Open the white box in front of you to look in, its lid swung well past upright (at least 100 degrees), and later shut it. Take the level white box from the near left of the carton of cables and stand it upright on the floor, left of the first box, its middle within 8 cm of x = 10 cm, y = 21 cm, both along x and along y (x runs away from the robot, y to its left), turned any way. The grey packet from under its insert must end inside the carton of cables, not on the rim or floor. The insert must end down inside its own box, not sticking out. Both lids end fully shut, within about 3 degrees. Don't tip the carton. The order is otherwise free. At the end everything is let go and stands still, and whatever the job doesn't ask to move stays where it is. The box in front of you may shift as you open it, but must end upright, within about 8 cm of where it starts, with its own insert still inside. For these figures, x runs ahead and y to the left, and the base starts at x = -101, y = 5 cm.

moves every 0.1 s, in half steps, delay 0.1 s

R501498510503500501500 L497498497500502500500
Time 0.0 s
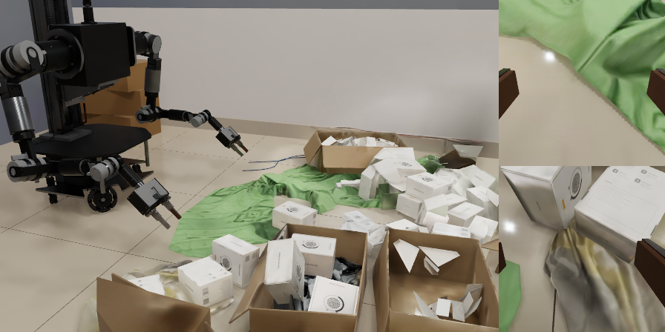C520 R432686612569568475468499405074e299648655 L491695840571565475469498405074e360651891 E500543

R500496519 L495494493500504500500
R502492542510500503500 L488488485499510503500
R503490563515498505500 L482484479499516504500
R507482587517498507500 L477478470499522504500
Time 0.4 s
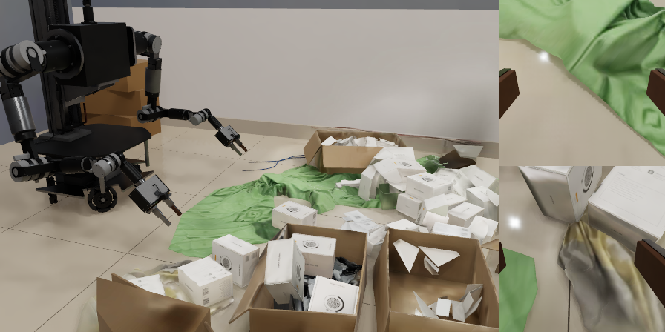C520 R432685619568571479468503405074e301648658 L490693837569566470463496407074e362650895 E500543

R507478606522498507500 L472472463498526505500
R507476618524498509500 L465464455498532505500
R508476620525498510500 L461460450496536508500
R509474624527498510500 L459456444496538508500
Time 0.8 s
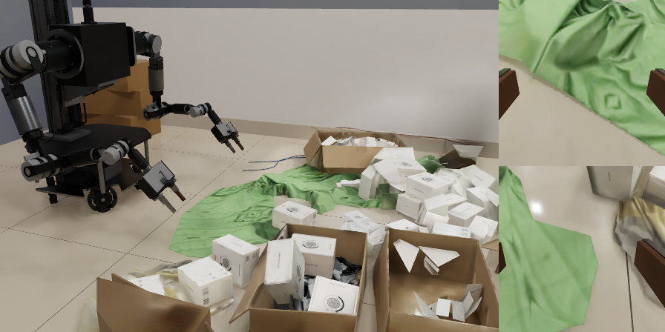C520 R433681643563578493468517407074e307648667 L482687828557568455444492417074e370647907 E500543

R511474621526498508500 L459452444498540507500
R509476622524498509500 L457452443496542508500
R509474622525498510500 L457452443496542508500
R509474622525498510500 L457454443496540508500
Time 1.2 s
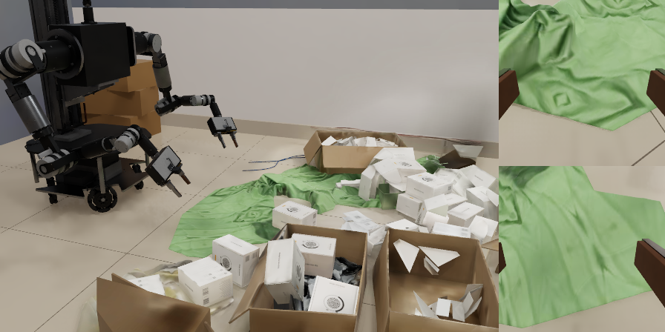C520 R434676670556582509468532411074e315646679 L472677815536570438422486439074e386639919 E500543

R509476622524498509500 L459452442496540508500
R507476623526498508500 L459452444496540508500e589450507
R507474623527498510500 L459450442496540508500e587452495
R507474625525498510500e528484526 L458454447498540507500
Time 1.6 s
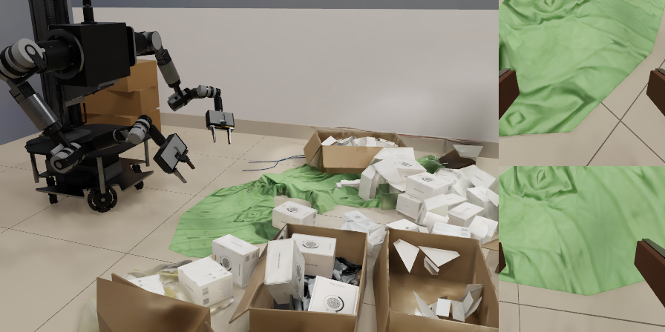C520 R435671697550583526466547418074e322642690 L462667802509569429408478467074e404630921 E500543

R507476623525498510500e524486515 L463456447496538506500
R506478614525496510500 L469462454496532506500
R507476612524498509500 L474466461498526505500
R505480594520498508500 L478472467497522503500
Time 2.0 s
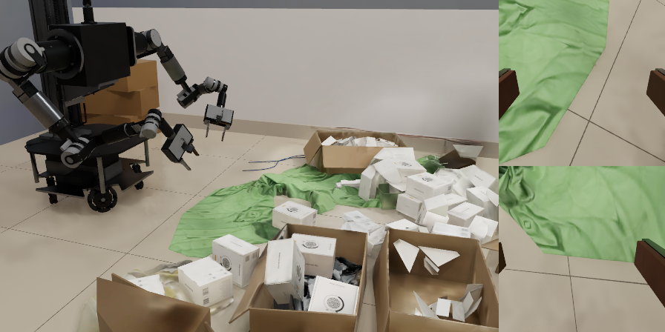C520 R437666723543580543463559428074e327638696 L453659792486568428404473493074e418623915 E500543

R503486575515498505500e514496491 L483478474497518503500
R502490548510500503500e510504469 L488486483499510503500
R500498523503500503500 L494492489500506500500
R500498513 L496496495
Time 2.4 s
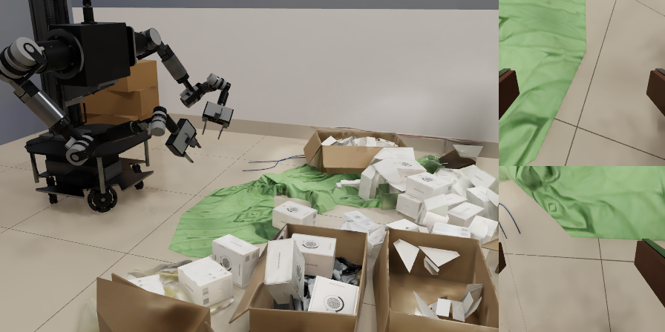C520 R437663737539577551461564434074e330637697 L450655787477566429404471504074e423621910 E500543

R499498504e501502491
Re502502489
hold
hold
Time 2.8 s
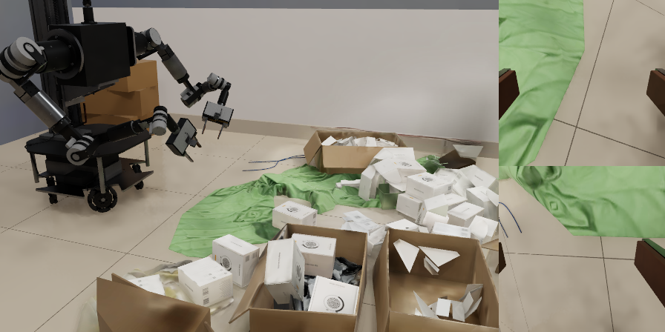C520 R437663738539577551461564434074e330637696 L449655787476567429404471505074e424621909 E500543

B505500499
B510500498
B515501497
B519501497
B520501497
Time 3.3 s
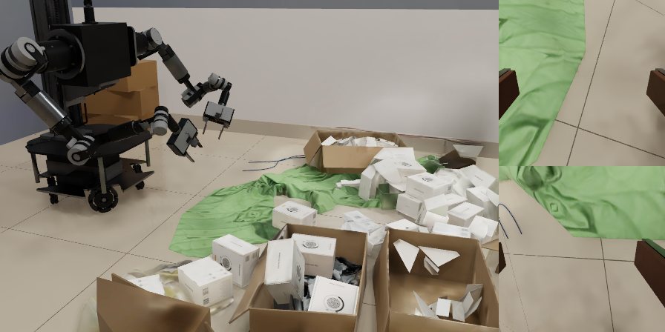C520 R439663737539577551461564434074e332637696 L451655786476567429404471505074e426621908 E500543

B521501497
B521501497
B521501497
B520501497
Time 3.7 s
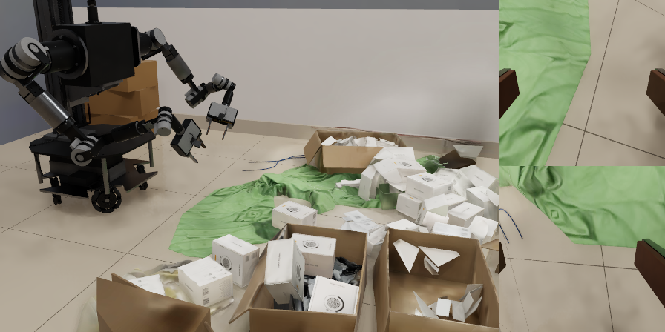C520 R443663735539577551460564434074e336637694 L456655783476566429405471506074e431621906 E500543

B520501497
B520501497
B521501497
B521502497
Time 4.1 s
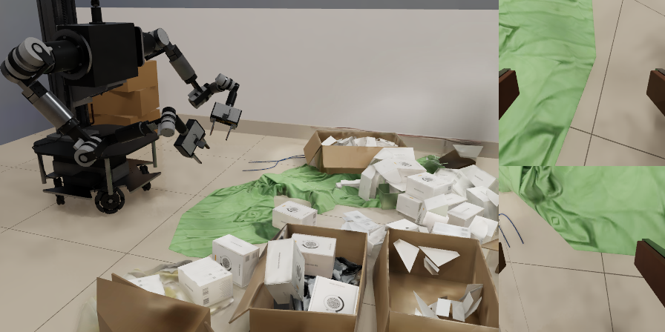C520 R448663733539577551460564435074e340637692 L460654781475566430405471506074e436621904 E500543

B521502497
B521502497
B521502497
B520502497
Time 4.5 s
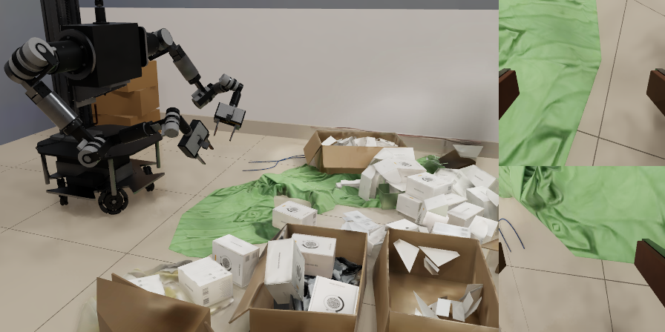C520 R452663730540577551460564435074e345637691 L465654778475566430405471507074e442621901 E500543

B520502497
B520502497
B521502497
B521502497
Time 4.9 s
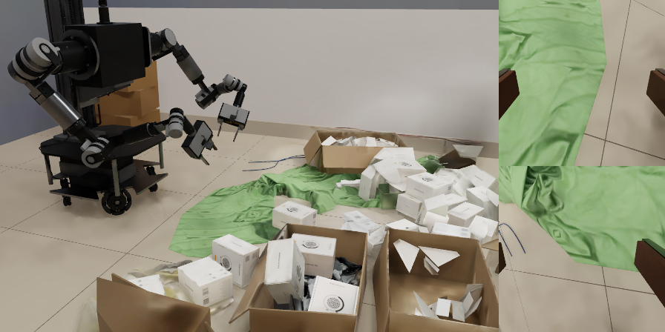C520 R457663728540577550459564435074e349637689 L470654776474566430405471507074e447621899 E500543

B521502497
B521502497
B520502497
B520502497
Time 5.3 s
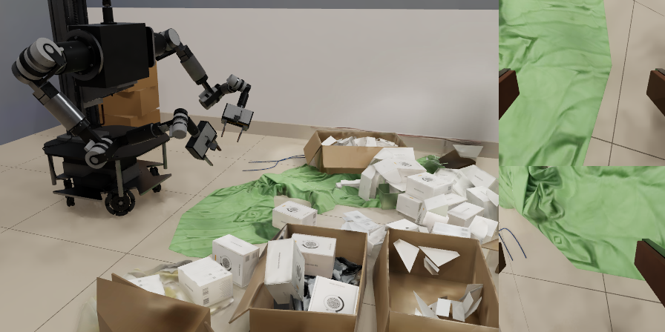C520 R461663726540577550459564435074e353637687 L475654774474566430405471508074e452621897 E500543

B520502497
B521502497
B521502497
B521502497
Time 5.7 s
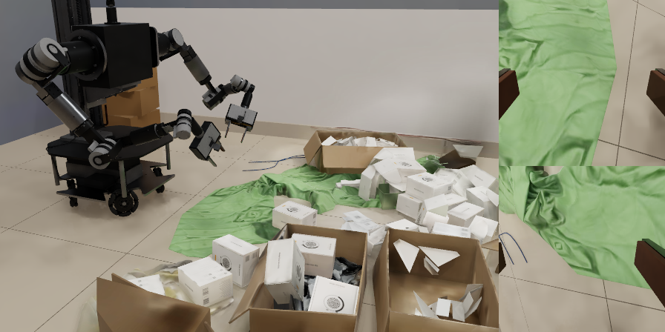C520 R465663723541577550459564435074e357637685 L479654771474566430405471508074e458621895 E500543

B521502497
B521502497
B521502497
B521502497
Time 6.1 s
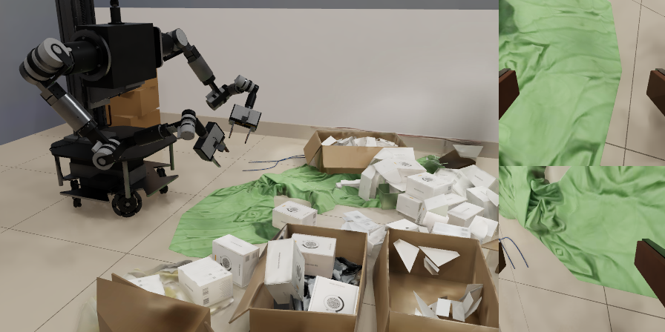C520 R470663721541577550458564436074e362637683 L484654769473566430405471509074e463621892 E500543

B520502497
B520502497
B520502497
B520501497
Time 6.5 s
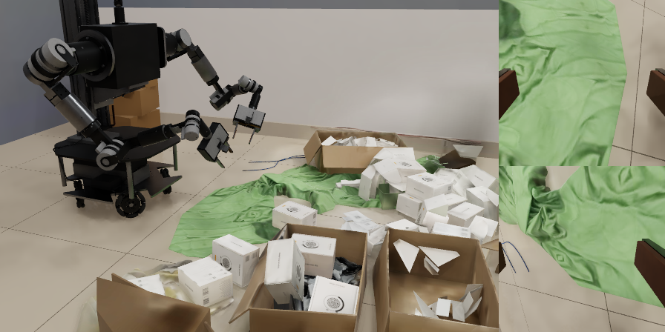C520 R474663719541577550458564436074e366637682 L489654766473566430405471509074e468621890 E500543

B521501498
B521501497
B521501497
B521501497
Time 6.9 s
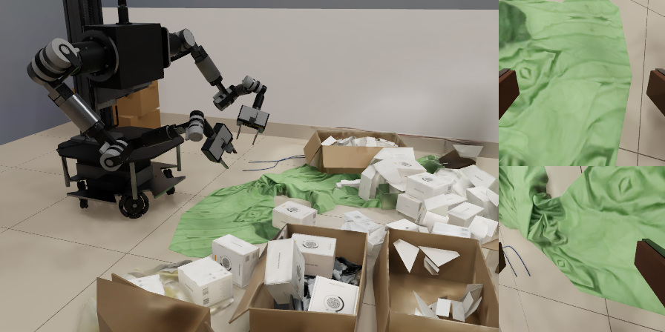C520 R479663716541577549458564436074e370637680 L493654764473566430405471509074e474621888 E500543

B521501497
B521501497
B520501497
B520501497
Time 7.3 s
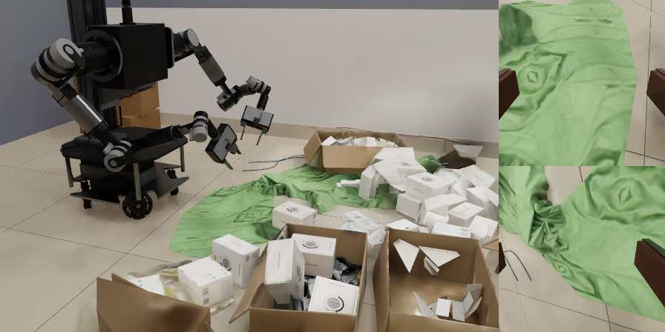C520 R483663714542577549457564436074e374637678 L498654762472566431405471510074e479621885 E500543

B520501497
B521500497
B521500497
B521500497
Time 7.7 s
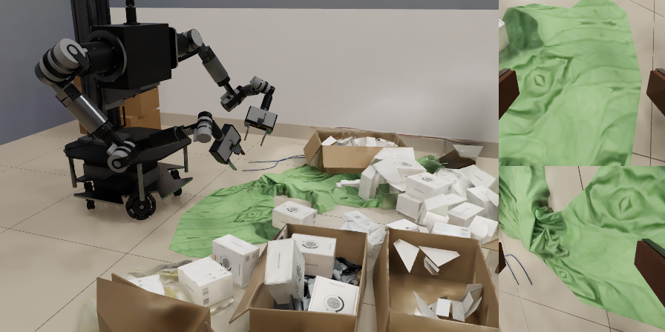C520 R488663712542577549457564437074e379637676 L503654759472566431405471510074e484621883 E500543

B521500497
B521500497
B521500497
B521500497
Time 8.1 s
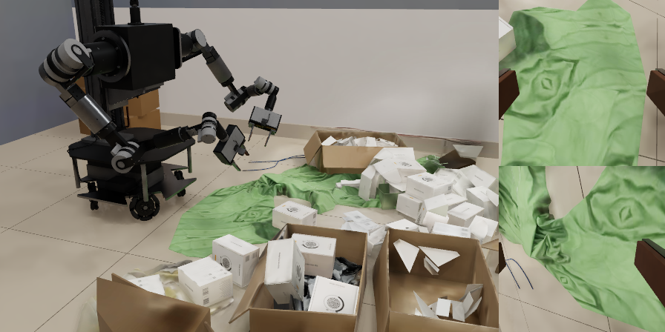C520 R492663709542577549457564437074e383637675 L507654757472566431405471511074e490621881 E500543

B521499497
B520499497
B520499497
B520499497
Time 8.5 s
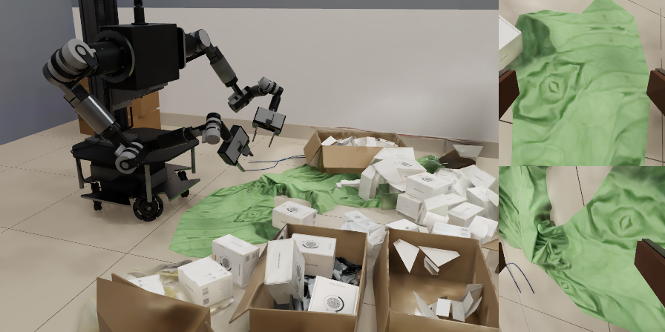C520 R497663707542577549456564437074e387637673 L512654754471566431405471511074e495621878 E500543

B521499497
B521499497
B521499497
B521499497
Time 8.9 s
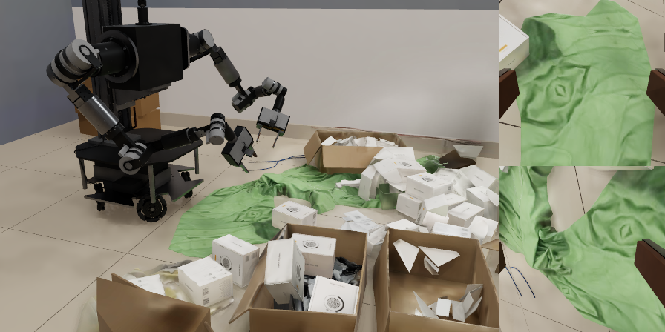C520 R501663704543577548456564437074e391637671 L517654752471566431405471512074e500621876 E500543

B521499497
B521499497
B521499497
B521499497
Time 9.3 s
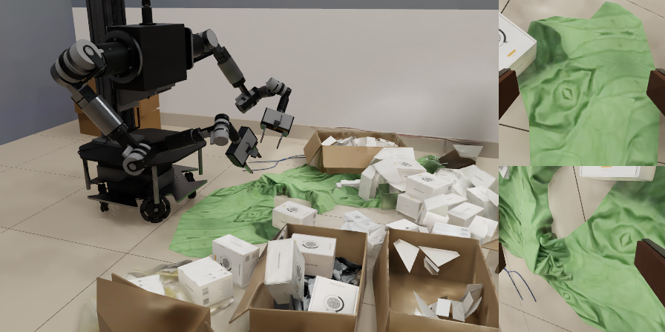C520 R505663702543577548456564437074e396637669 L521654749471566431405471512074e505621873 E500543

B521499497
B521499497
B521499497
B520499497
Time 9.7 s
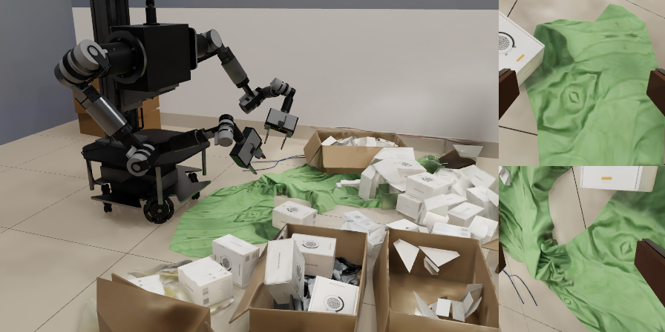C520 R510663699543577548455564438074e400637667 L526654746470566432405471513074e511621871 E500543

B520499497
B520499497
B521499497
B521499497
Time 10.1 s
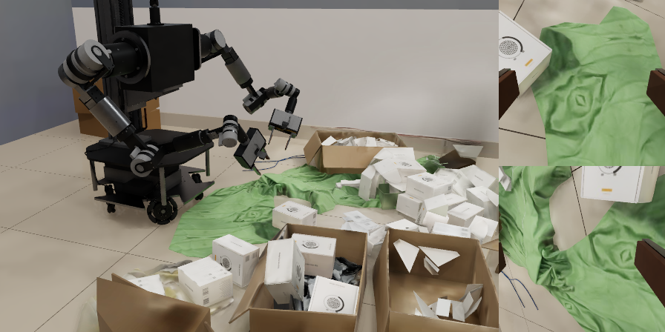C520 R514663697543577548455564438074e404637665 L530654744470566432405471513074e516621868 E500543

B521499497
B521499497
B521499497
B521499497
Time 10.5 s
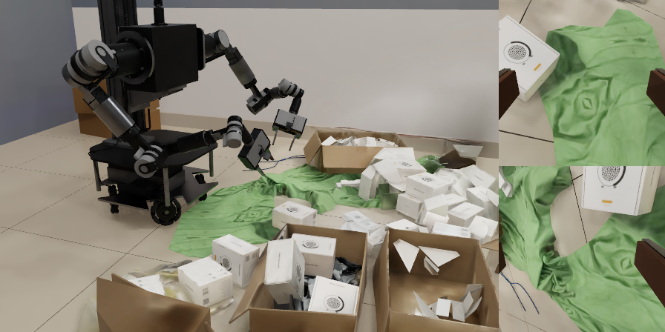C520 R518663694544577547455564438074e408637663 L535654741469566432405471514074e521621865 E500543

B521499497
B521499497
B521499497
B521499497
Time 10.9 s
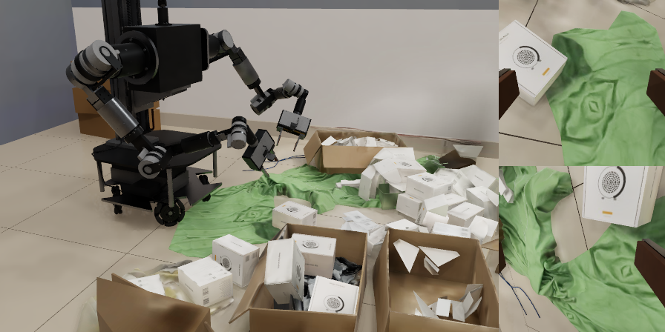C520 R523663691544577547454564438074e412637661 L540654738469566432405471514074e526621863 E500543

B521499497
B521499497
B520499497
B520499497
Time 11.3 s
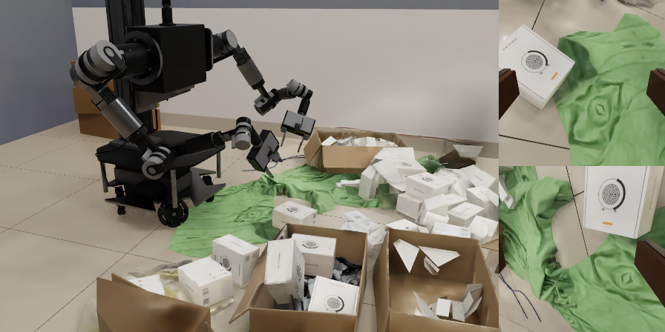C520 R527663689544577547454564439074e416637659 L544654736469566432406471515074e532621860 E500543

B520499497
B521499497
B521499497
B521499497
